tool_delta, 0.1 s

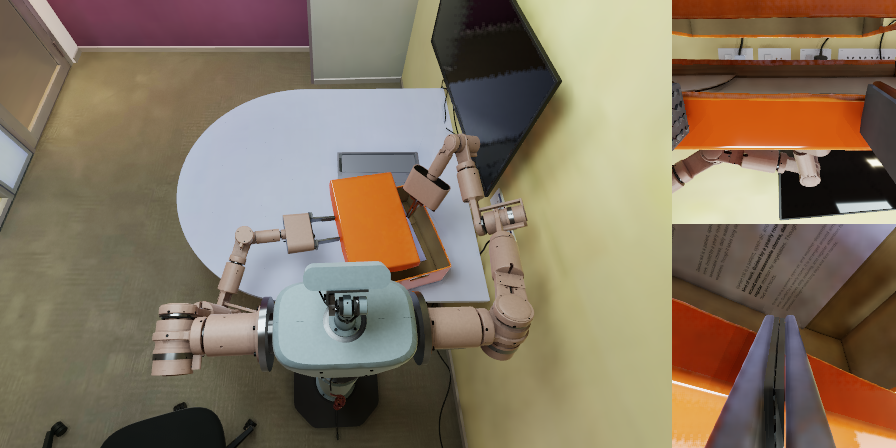R 299 1195 683, -26 92 -29, 71 -2 -70, 0. L 9 1203 623, 97 13 20, -20 0 98, 81. Camera 1413, 1 88 47, 100 -1 0

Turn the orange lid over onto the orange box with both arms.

R505505499499502495500 L497496519500501499501
